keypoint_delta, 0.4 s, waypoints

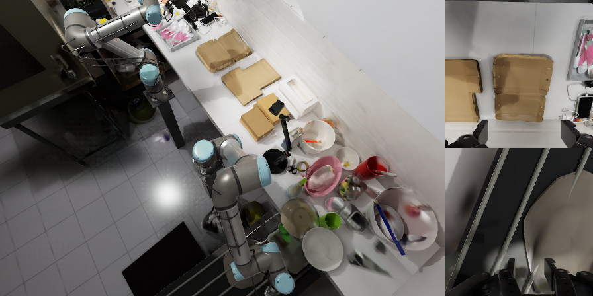R 250 1380 -150, 0 100 1, -85 0 53, 40. L -176 969 1217, 37 90 25, -57 1 82, 88. Camera 1518, 0 93 38, 100 0 0

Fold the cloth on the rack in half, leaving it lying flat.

R474586463497499499506500497
